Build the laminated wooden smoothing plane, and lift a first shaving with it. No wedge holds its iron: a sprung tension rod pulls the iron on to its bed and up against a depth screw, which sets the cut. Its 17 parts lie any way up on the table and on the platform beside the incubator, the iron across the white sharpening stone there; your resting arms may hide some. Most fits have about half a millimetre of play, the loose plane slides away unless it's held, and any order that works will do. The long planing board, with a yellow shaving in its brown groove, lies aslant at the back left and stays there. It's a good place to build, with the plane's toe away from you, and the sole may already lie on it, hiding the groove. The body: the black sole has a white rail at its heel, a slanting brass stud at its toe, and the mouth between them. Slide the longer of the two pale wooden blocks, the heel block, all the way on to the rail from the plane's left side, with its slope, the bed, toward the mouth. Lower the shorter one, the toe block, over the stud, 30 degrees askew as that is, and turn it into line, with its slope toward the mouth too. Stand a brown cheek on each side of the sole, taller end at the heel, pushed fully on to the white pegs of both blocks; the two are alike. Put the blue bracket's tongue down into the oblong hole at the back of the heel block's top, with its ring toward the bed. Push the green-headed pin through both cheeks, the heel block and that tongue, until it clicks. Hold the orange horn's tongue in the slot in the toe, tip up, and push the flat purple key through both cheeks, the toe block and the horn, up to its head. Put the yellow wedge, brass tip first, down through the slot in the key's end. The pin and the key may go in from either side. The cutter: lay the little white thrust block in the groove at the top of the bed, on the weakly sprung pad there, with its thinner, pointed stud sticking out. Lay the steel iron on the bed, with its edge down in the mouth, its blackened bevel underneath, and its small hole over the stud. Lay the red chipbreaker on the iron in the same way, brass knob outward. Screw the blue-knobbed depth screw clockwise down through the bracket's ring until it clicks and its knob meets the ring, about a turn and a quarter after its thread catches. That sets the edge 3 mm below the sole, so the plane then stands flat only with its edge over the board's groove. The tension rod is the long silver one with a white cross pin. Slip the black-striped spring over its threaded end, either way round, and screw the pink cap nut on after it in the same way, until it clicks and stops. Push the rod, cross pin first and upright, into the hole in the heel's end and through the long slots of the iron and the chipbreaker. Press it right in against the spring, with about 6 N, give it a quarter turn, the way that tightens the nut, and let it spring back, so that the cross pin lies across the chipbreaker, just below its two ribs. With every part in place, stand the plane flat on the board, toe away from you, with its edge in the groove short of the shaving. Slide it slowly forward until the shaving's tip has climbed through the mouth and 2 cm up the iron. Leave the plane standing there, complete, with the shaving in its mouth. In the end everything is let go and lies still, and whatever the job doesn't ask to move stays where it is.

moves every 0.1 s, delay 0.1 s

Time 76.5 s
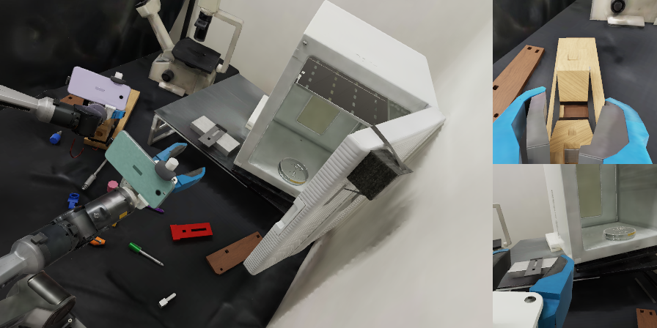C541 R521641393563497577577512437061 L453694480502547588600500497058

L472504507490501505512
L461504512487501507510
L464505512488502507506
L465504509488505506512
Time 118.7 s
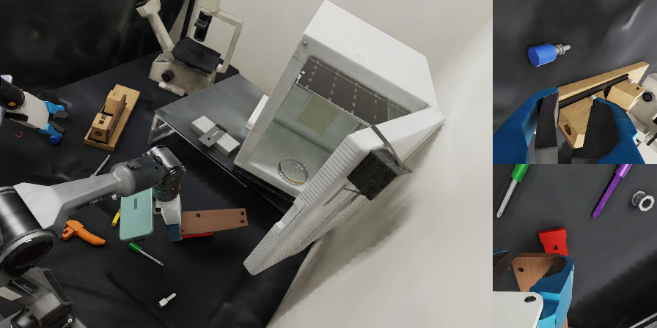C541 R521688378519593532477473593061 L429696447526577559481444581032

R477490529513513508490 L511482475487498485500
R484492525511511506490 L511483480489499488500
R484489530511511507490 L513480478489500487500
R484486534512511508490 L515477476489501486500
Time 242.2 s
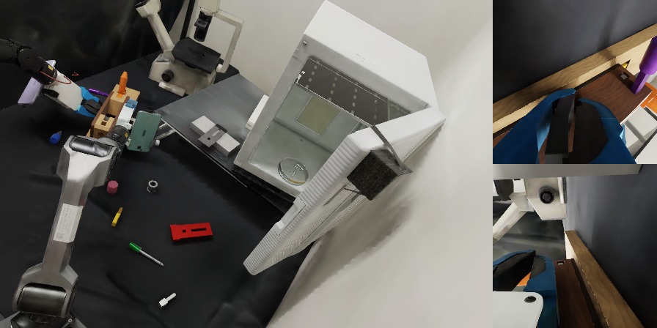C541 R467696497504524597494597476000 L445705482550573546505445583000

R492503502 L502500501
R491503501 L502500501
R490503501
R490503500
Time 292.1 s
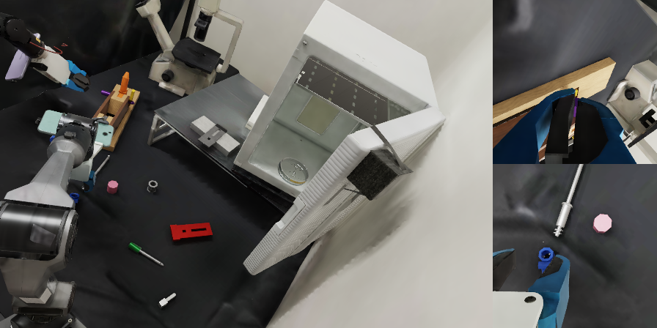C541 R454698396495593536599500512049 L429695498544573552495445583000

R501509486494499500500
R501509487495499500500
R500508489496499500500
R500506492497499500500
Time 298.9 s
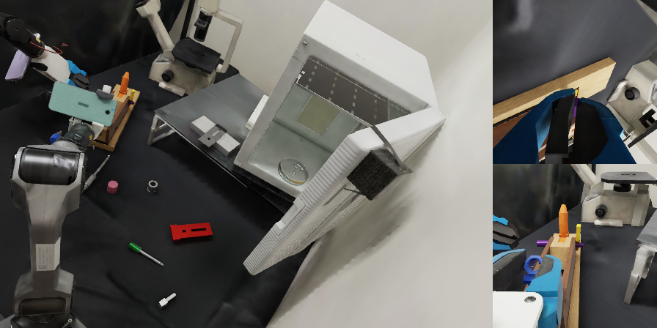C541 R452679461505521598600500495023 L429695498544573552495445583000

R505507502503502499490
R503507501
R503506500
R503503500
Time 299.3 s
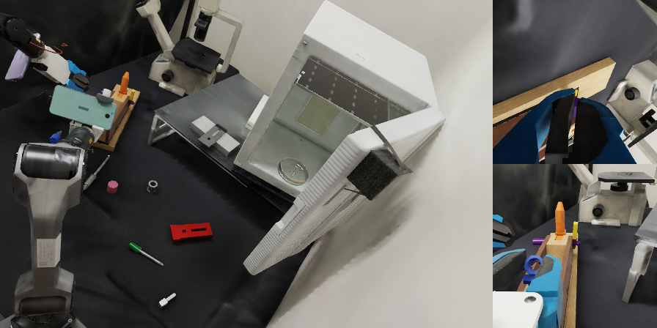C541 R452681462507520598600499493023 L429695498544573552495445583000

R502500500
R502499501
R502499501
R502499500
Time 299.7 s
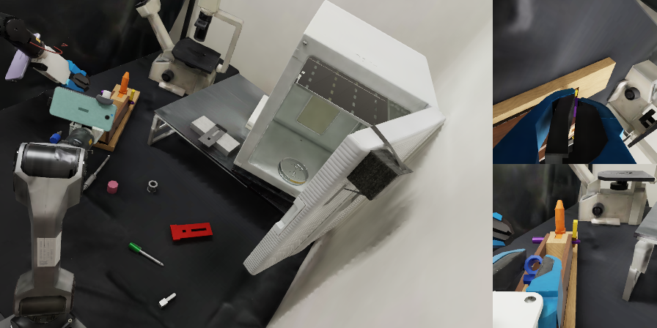C541 R453682462507520598600499493023 L429695498544573552495445583000

R502499500
hold
hold
hold
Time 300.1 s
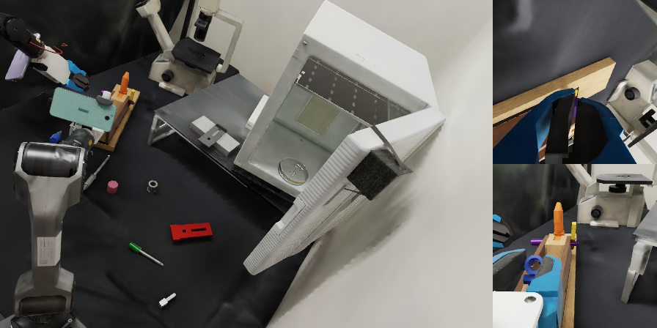C541 R453681462507518598600499493023 L429695498544573552495445583000

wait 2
R500501500
R499502500
R499503500
R499504500
R499505500
R499506500
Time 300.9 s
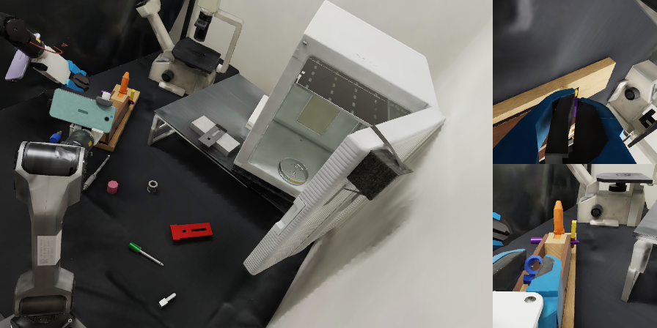C541 R453683462507518598600499493023 L429695498544573552495445583000

R499507500
R499510499
R499512499
R499514499
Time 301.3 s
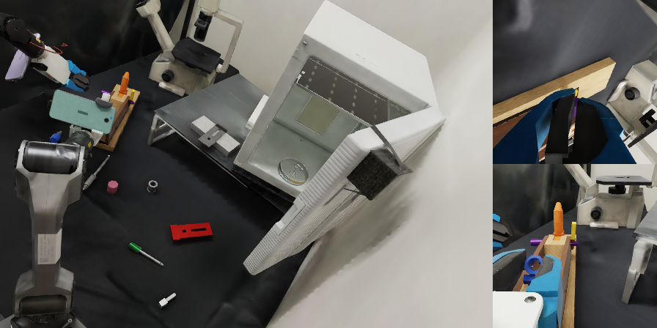C541 R453683462508516598600499493023 L429695498544573552495445583000

R499516499
R499518498
R499520497497499500490
R499521497496499500490
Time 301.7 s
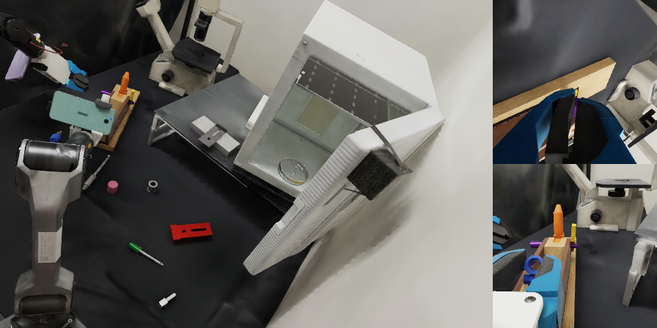C541 R453682463508513599600499492023 L429695498544573552495445583000

R499521497495500500490
R498522496494500500490
R499521496494500500490
R500521496494500500490
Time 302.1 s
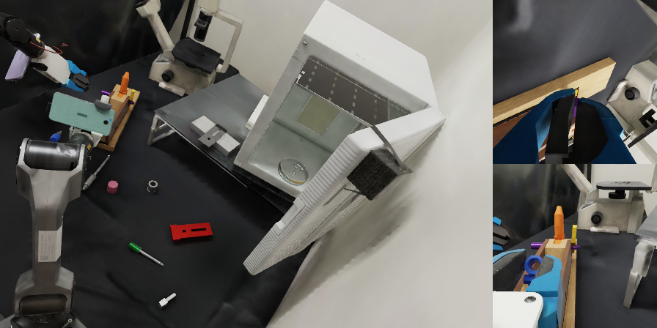C541 R453682463507512599600499493023 L429695498544573552495445583000

R500521496494500500490
R500521496494500500490
R500520497494500500490
R500520497495500500490
R500519497495500500490
R499518497495499500490
R500518497495499500490
R500518497495500500490
R499518497495499500490
R499517497495499500490
R500516497495500500490
R499515497496499500490
R499513497496499500490
R500512497497500500490
R499511497497499500490
R500510497
R500509497
R499507497498499500490
R499506497
R499504497499499500490
R499503497
R499502497
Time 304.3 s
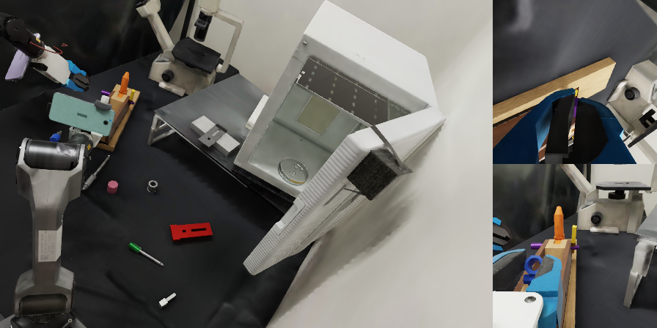C541 R453682463507512599600500493023 L429695498544573552495445583000

R499503497
R499503497
R499503496498500500490
R499503495497500500490
R500504495496500500490
R499504495496499500490
R499505496496499500490
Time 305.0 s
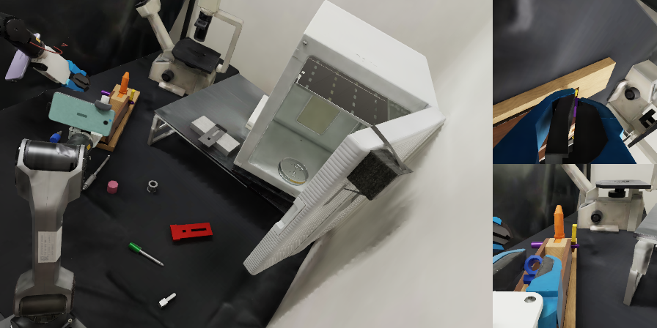C541 R453682462507514599600500493023 L429695498544573552495445583000

R500506497496500500490
R500507498496500499490
R500507499496500499490
R500501501
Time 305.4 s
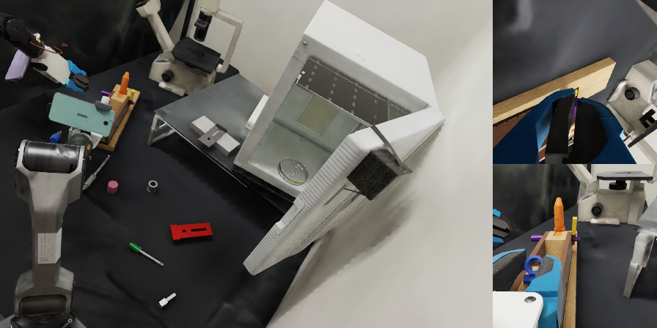C541 R452686461507519598600499493023 L429695498544573552495445583000

R500495502
R500495502
R500495502
R500494502
R500495502
R500495502
R500495502
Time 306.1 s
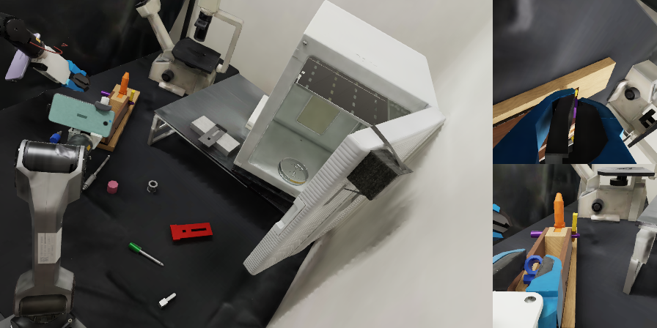C541 R452686461507519598600499493023 L429695498544573552495445583000

R500495502
R500495502
R500495501
R500496501
R500496501
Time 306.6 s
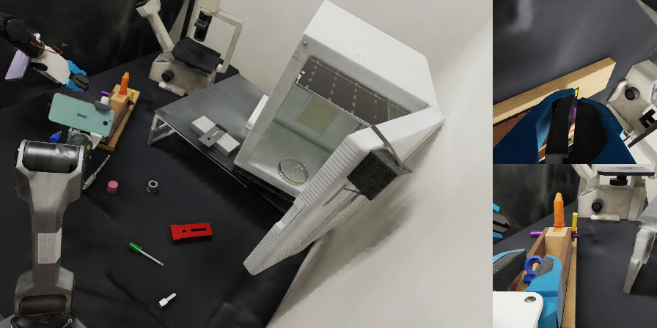C541 R452686461507520598600499493023 L429695498544573552495445583000

R500496501
R500496501
R500496501
R500496501
R501496501
R501497501
R500497501
R500497501
R500497501
R500497501
R500497501
R500497500
R500497500
R500497501
R500499500
R500501500
R500503500
R500505499
R500506499
R500508499
R501508499
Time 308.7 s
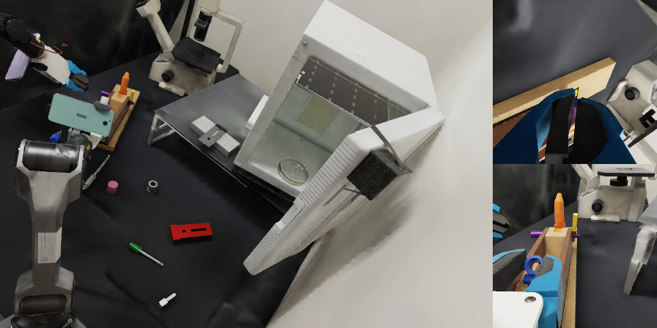C541 R452687461507519598600499493023 L429695498544573552495445583000

R501507499
R500506498
R500506498
R500506498
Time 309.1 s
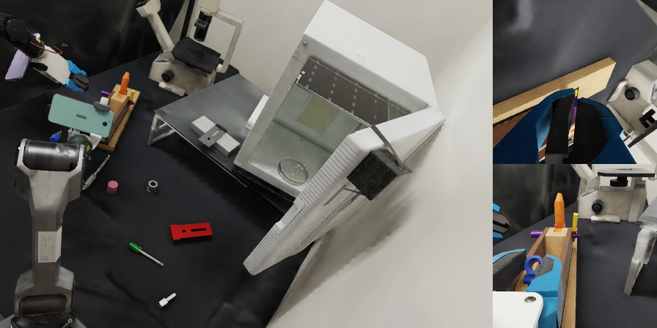C541 R452687461507519598600499493023 L429695498544573552495445583000

R501505498
R501504498
R500504498
R500504498
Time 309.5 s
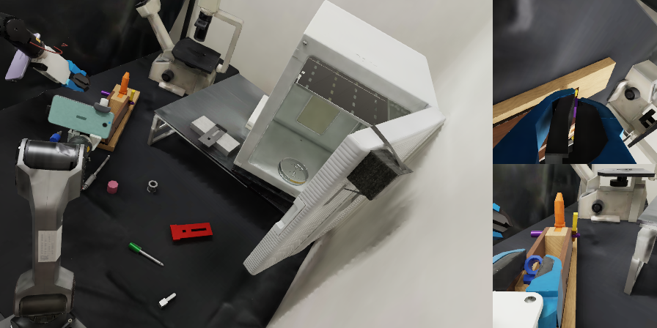C541 R452687461507518598600499493023 L429695498544573552495445583000

R500504499
R500504499
R500503499
R500503499
R501503499
R500503499
R500503499
R500503499
R500503499
R500503499
R500503499
R500502499
R501502499
R500502499
R500502499
R500502499
R501501500
R500500500
R500499500
R500498500
R500498500499500501514
R499498500499500501514
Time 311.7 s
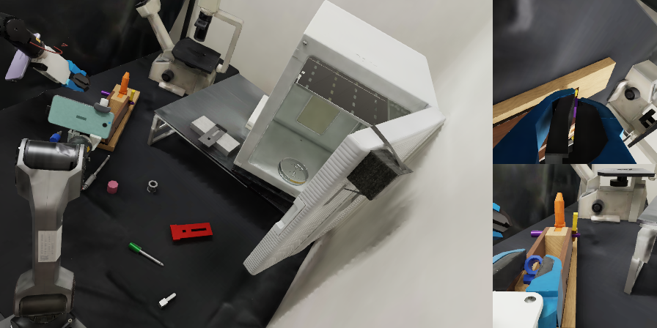C541 R452688461507519598600499493026 L429695498544573552495445583000

R499497501500500500510
R499495502
R499495502
R500495502
R500492494
R499488486
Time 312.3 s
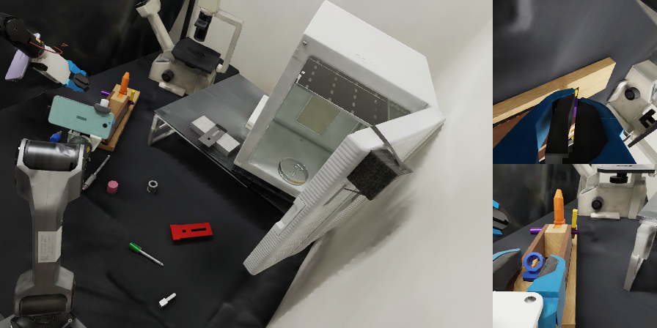C541 R452688460507520598600499493035 L429695498544573552495445583000

R498486479
R498484480
R499481483
R499479488504500501500
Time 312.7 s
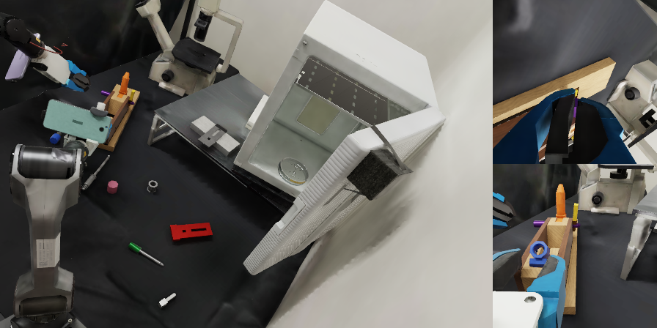C541 R452689452507524597600498493035 L429695498544573552495445583000

R500475493505500502500
R500473496506501502500
R500474497506501501500
R500475497506501501500
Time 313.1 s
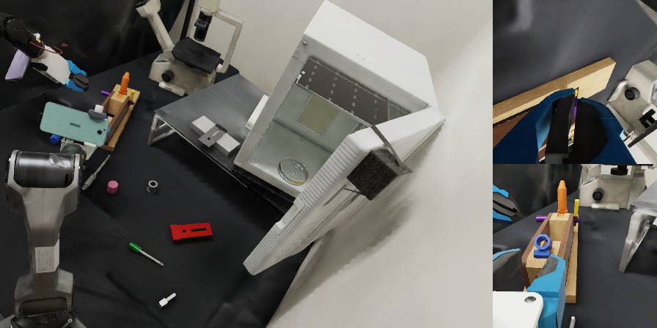C541 R452688448507525597600498494035 L429695498544573552495445583000

R500476497506501501500
R500476497506501501500
R500477500507501501500
R500478503507501501500
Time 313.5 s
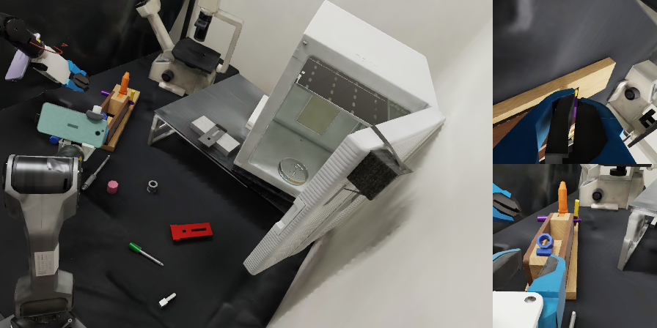C541 R451687446507525597600498494035 L429695498544573552495445583000

R501478504507501501500
R501476505507501501500
R502476506507501501500
R502476506507501501500
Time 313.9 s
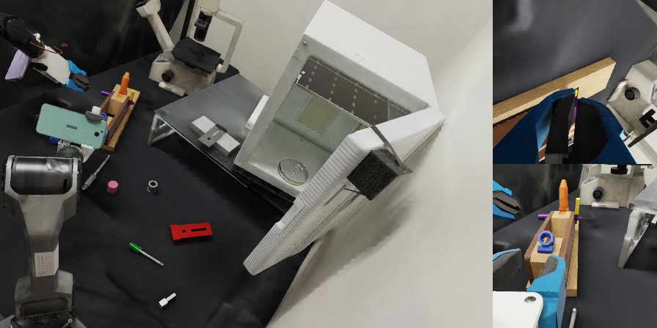C541 R451687446507525597600498494035 L429695498544573552495445583000

R502478506506501501500
R501483505505501501500
R500489504503500501500
R500494502
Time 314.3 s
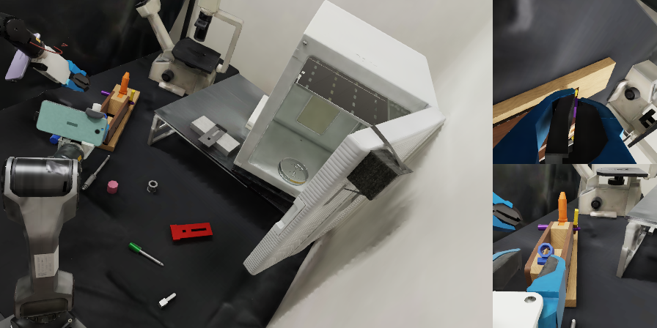C541 R452682447507520598600498493035 L429695498544573552495445583000

R499498501
R498500500
R498501500
R498502500
